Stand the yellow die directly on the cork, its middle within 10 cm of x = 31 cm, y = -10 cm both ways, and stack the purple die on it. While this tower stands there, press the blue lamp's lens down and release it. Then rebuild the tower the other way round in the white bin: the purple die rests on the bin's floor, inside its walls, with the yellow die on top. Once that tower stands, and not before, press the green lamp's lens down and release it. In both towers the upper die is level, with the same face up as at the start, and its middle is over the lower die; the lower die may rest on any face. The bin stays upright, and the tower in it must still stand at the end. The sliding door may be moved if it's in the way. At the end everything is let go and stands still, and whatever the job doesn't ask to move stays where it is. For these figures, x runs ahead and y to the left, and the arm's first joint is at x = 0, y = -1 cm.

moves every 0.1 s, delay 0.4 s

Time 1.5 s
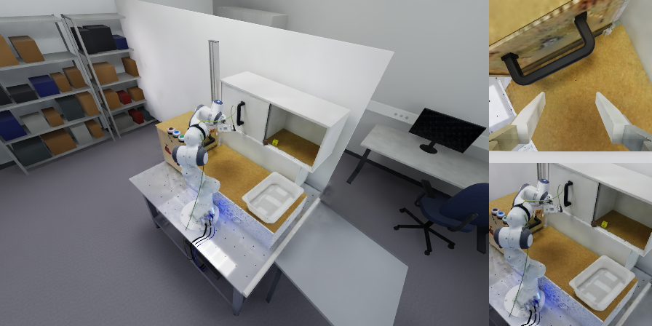C541 R454752615481596521591509539068e437704486

R535502483507498501500
R540502482508497501500
R533502485507498501500
R535502484507498501500
R536502483507498501500
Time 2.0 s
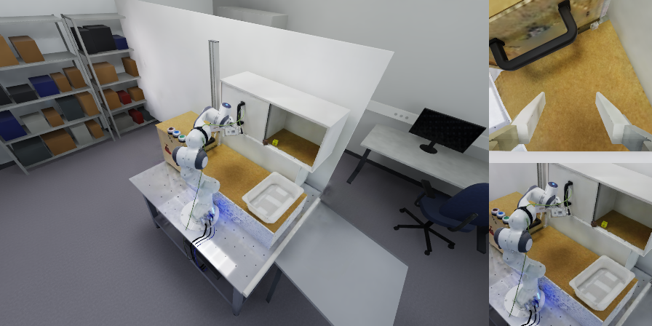C541 R468752610479594526591509542068e437705482

R540502482508497501500
R532502484507498500500
R533502484506498501500
R535502484506497501500
R540502483507497501500
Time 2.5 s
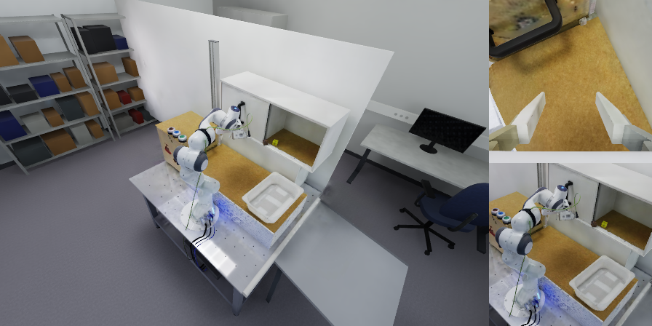C541 R482752605477592531590508544068e439706481

R533502486506497501500
R535501487505497501500
R537500488505497501500
R543499487506497501500
R536498489505497501500
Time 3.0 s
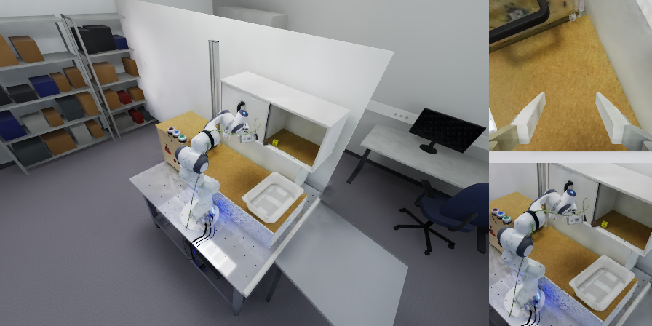C541 R495752599475590536589506546068e440706480

R537498489505497502500
R538497489505497502500
R543497487505496503500
R535497490504496503500
R537497490504496503500
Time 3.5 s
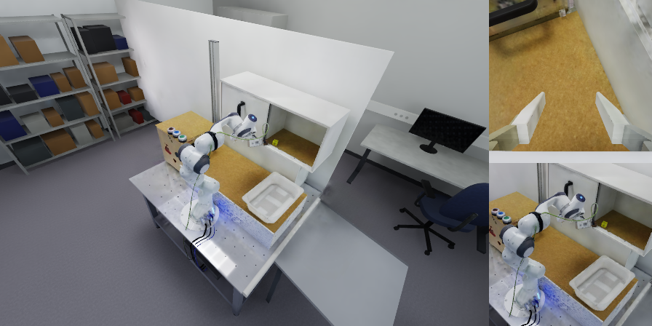C541 R509753594474588541588504547068e443705481

R539497491504496502500
R544496490505496502500
R536497492504497502500
R538497492504497502500
R540497493505496502500
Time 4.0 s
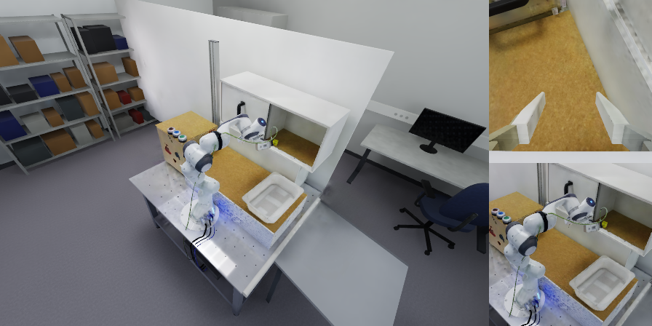C541 R523752590471585545587504549068e448704485

R545497492506496503500
R537497494504496502500
R540498495504496502500
R542497497504496502500
R548497496505496502500
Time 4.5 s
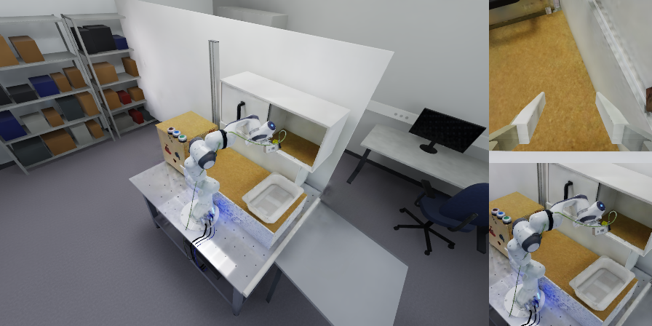C541 R536752586469582549586503551068e454702493

R541498497504497501500
R543500498503497501500
R545499500504496501500
R550499500504496501500
R543500499503496500500
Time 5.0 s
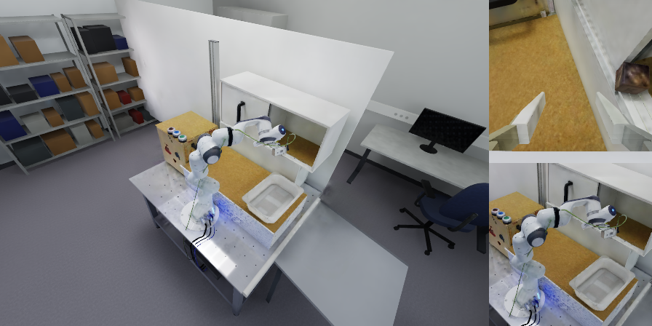C541 R550752583465577553585503553068e463703504

R545502502502496500500
R546501506503496501500
R550500508504495501500
R541502505503496500500
R539504508502495500500
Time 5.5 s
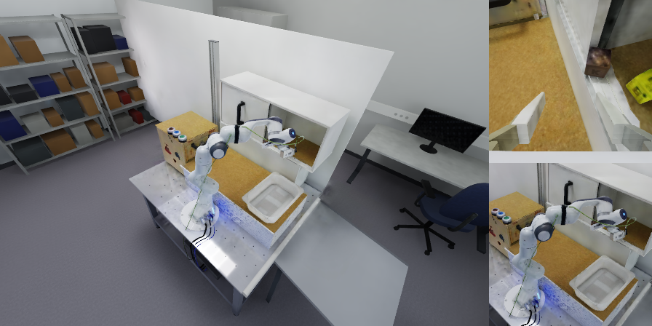C541 R565752583462574556584502554068e475707519

R534502511502495501500
R532499513503496501500
R530500511502496501500
R521500507
R516499507
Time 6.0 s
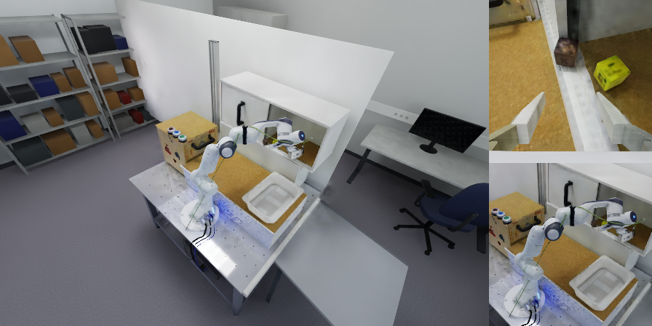C541 R578752585460570559584501555068e489715528

R513498508
R511496509501499501500
R510497508
R509498507
R509498506
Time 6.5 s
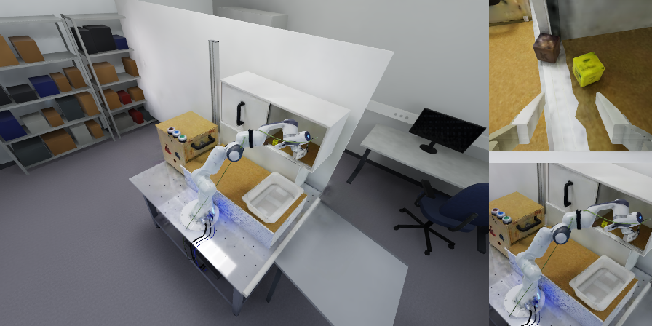C541 R587753589458569559581500558068e502725530

R508498506501500503500
R507498505
R505499502
R503499500
R501498500
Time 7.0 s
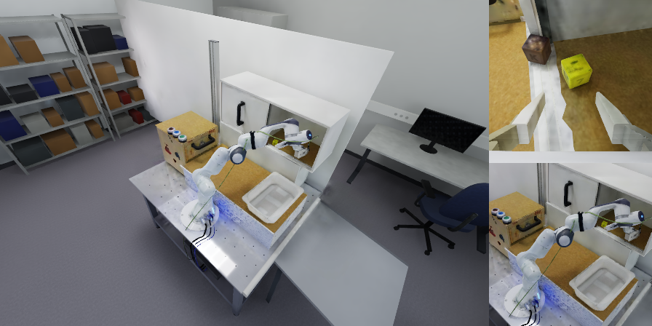C541 R591753592458568559581499559068e507731529

R499497500
R499496500
R499497500
hold
hold
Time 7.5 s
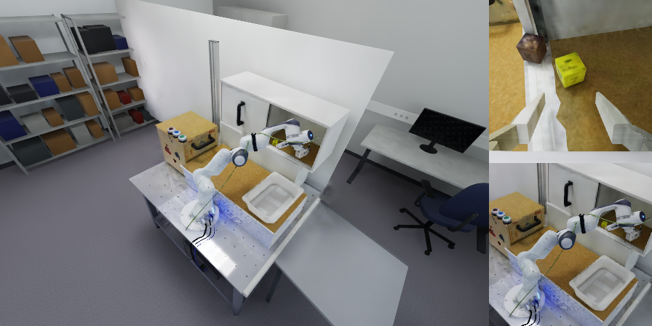C541 R592753593457568559581499559068e511735528

hold
hold
hold
hold
hold
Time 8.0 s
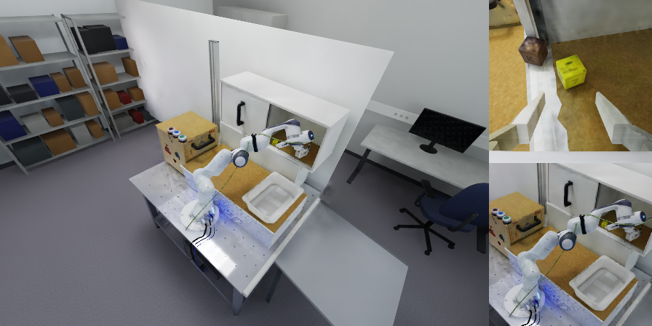C541 R592752593456567560581500559068e512736527

R494502508
R490505514
R489505515
R488506517
R489505513
R489504510
R490503507
R492503504
R493504502
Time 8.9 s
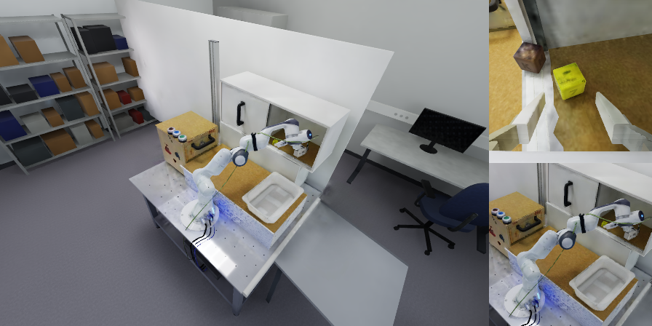C541 R590754598454566559580501560068e511736530

R493504502500501497500
R493505502500501497500
R493505502501501497500
R495504500501501497495
R496504497501501497495
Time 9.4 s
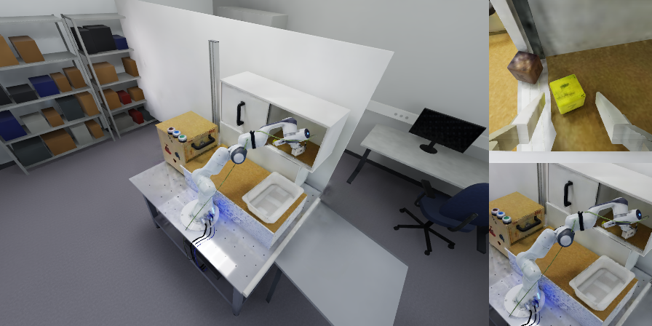C541 R587754603454566559580503560068e507732532

R498503495500500496500
R498503494500500496500
R499503495500500496500
R499503495500500496500
R498504495500500497495
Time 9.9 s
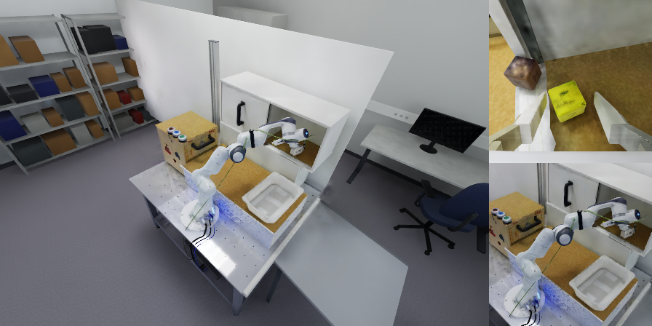C541 R585755605454566560581503559064e505731534

R498506496501501500495
R498509496
R500510497
R501509498
R501504499
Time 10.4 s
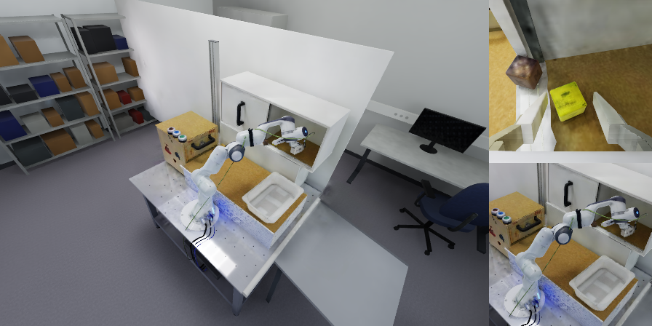C541 R585753604457568559580499560060e503729534

R501500501500500500460
R501497502500500499460
R501496502500500499460
R501497502499500499465
R501498501499500500465
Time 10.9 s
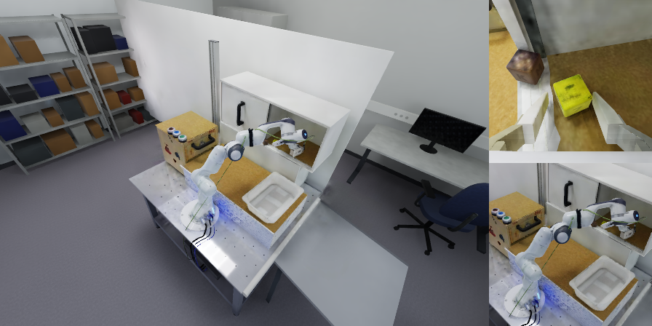C541 R585756603456566560581501559052e501727534

R501499500499500500465
hold
hold
hold
hold
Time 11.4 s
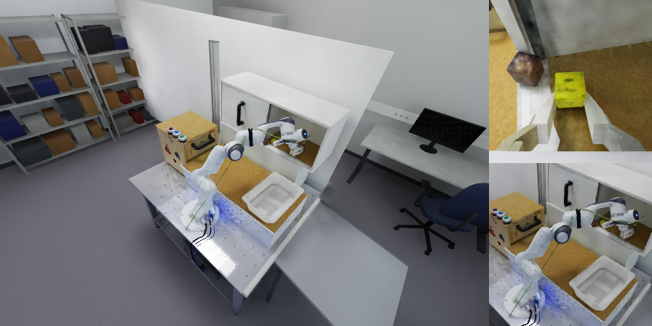C541 R584755603456567560581500559036e501727534

R501501499
R501502499
R501502499
R501502500
hold
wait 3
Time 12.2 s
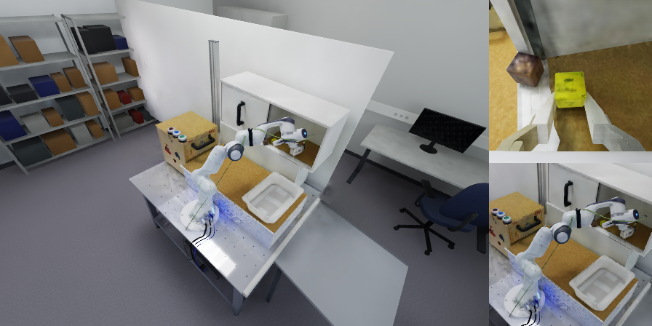C541 R584755603457567560581500559036e501727534

R502487493
R504474486501501500490
R496472475501506500490
R487473468501510500490
R477478465502513501490
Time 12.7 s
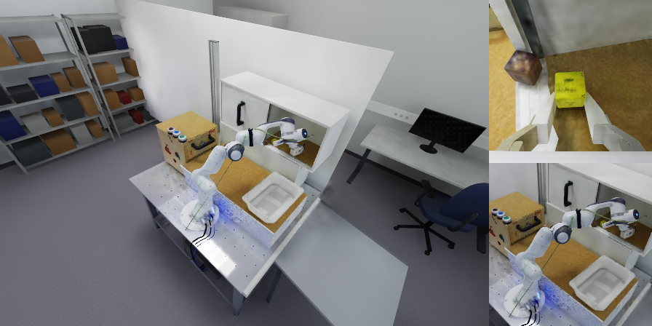C541 R585756603457568560581500558036e501727533

R467484465503516501490
R459491466504518502490
R451497467505518502490
R446502467506520503490
R442505466506521503490
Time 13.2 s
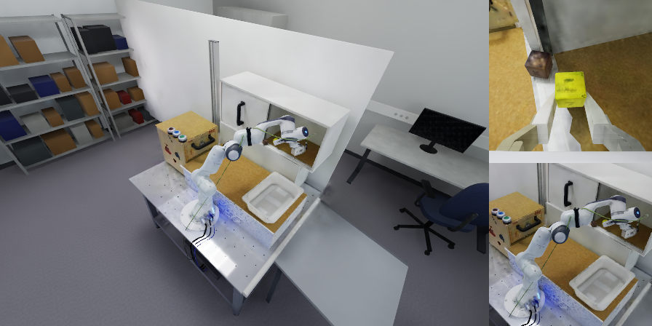C541 R586748595462570561585500553036e499723530

R447507474506517503490
R447509477507518503490
R449511480506520502490
R452514485505523501490
R454515488505524501490
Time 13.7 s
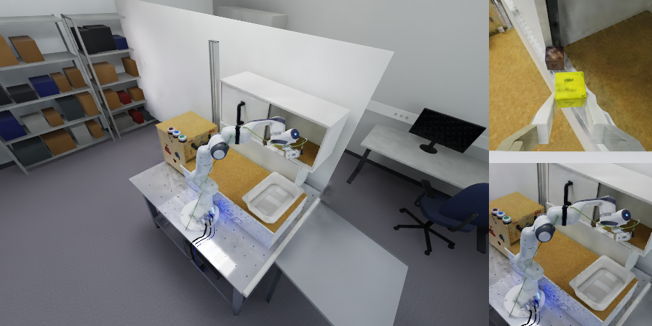C541 R578744580481571567596499528036e473706515

R457516491505525500490
R462518492504525500490
R465520492503526499490
R468522492502526499490
R470522490501526499490
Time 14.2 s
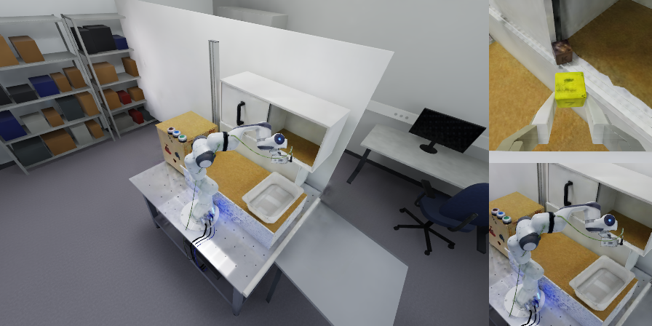C541 R568744573501569572600500499036e453702494

R471522489501526499490
R472523488500527499490
R473523487500527499490
R474525486500527499490
R475525485500527499490
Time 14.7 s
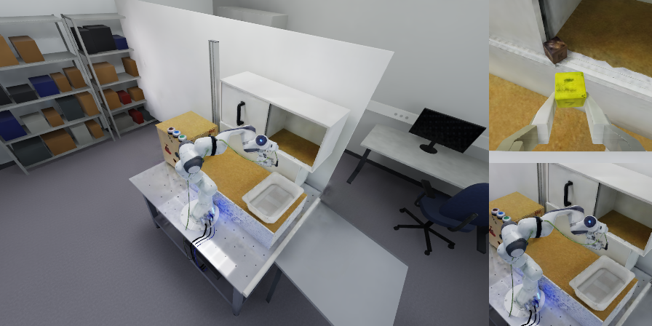C541 R562747572525567570594500466036e435705484

R476527484500527499490
R477527483499528499490
R477529482499528499490
R478529480499528498490
R479530479499528498490
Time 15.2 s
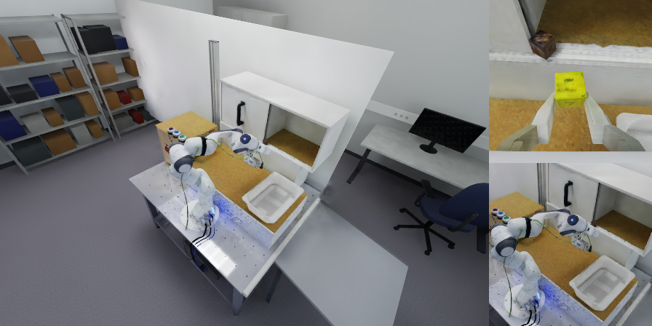C541 R556751571547567558577501436036e420709487

R480530478498529497490
R481530477498529497490
R482530476498529497490
R483530474498529497490
R483529473498530497490
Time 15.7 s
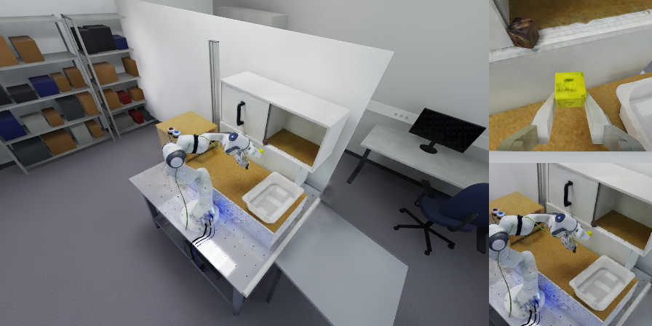C541 R550759570562568539551503414036e406713498

R483529472497530497490
R483528472497530497490
R483526471497530497490
R483525470497530497490
R484527471496530497490e471559541
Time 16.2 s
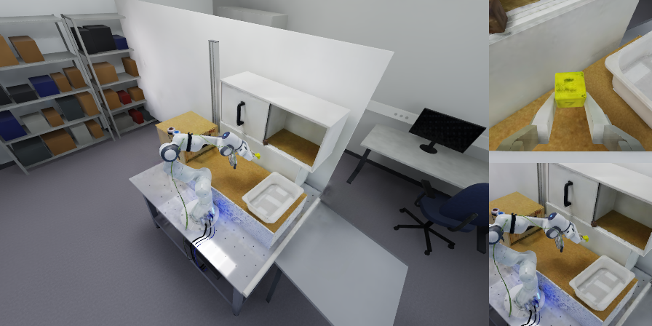C541 R545770569571569517520503402036e393723514

R485530472496530496490e476558540
R489534475497527496490
R491536479498524496490
R494536482499520497490
R496537484499516497490
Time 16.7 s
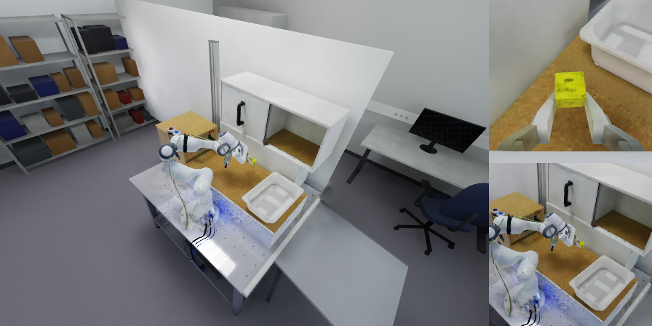C541 R539782565571570490485501401036e385736529

R498535486499513497490
R499531487499510498490
R500519488500507498490
R502515490500505498490
R502512491500504498490e498515510
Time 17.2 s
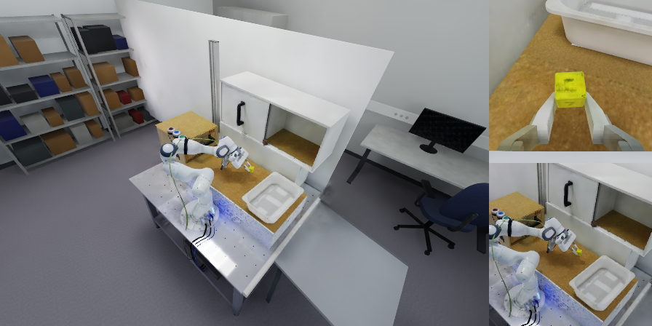C541 R535797562567568472462500408036e382746538

R503513492500503498490e498514510
R503511492500502498490
R504507492500502497490
R505504493500501497490
R506503494500501496490
